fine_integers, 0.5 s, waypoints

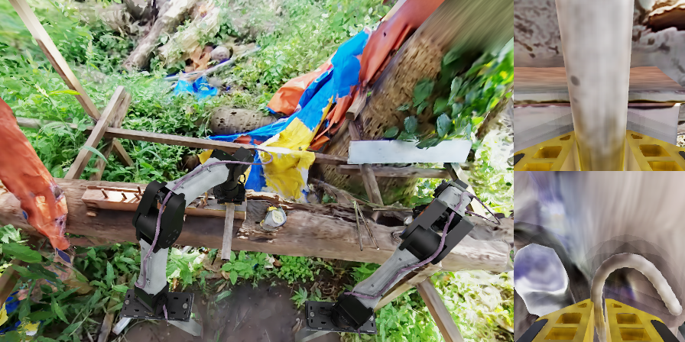R 299 -584 24, -3 -6 -100, -100 -5 3, 7. L 331 86 78, 3 0 -100, 2 -100 0, 26. Camera -135 -11 971, 56 1 -83, 6 -100 2
29856,-58402,2354,22336,-21177,295,671,33092,8562,7773,-31399,-267,-467,2627

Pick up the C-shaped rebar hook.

29720,-58325,6500,22290,-21122,114,0,33091,8559,7772,-31394,-266,-471,0
